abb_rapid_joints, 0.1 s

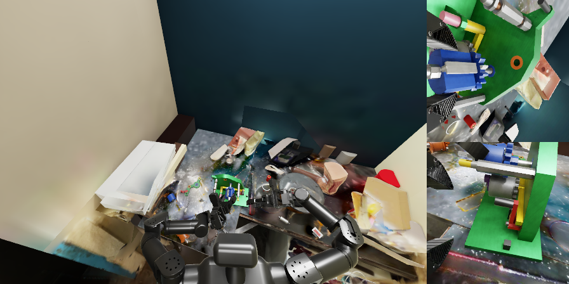R joints -81 -74 86 -101 -146 53 -18, 417 -177 96, 17 68 -71, 6 -72 -69, 69. L joints -61 41 -91 -129 93 -20 63, 467 -38 122, 81 -40 -43, -15 -85 51, 60. Camera -75 76 1192, 70 -1 -71, -2 -100 0
T_ROB_R: MoveAbsJ [-81.1,-73.8,86.4,-101.3,-146.0,52.9,-17.5], vmax, fine, tool0;
T_ROB_R: g_MoveTo 69.0;
T_ROB_L: MoveAbsJ [-60.7,41.1,-90.9,-129.0,93.4,-20.2,62.5], vmax, fine, tool0;
T_ROB_L: g_MoveTo 60.0;

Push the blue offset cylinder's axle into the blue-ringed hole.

T_ROB_R: g_MoveTo 69.9;
T_ROB_L: MoveAbsJ [-61.1,41.1,-90.7,-128.6,94.1,-19.8,62.2], vmax, fine, tool0;
T_ROB_L: g_MoveTo 19.0;
